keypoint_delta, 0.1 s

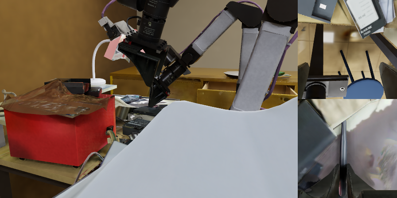R 7 260 969, -75 62 -22, -29 0 96, 8. L 7 97 646, -27 93 24, 27 -17 95, 86. Camera 321, 0 24 97, 100 0 0

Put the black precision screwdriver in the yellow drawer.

R498490516495497509500496494 L500500500501499504499500496
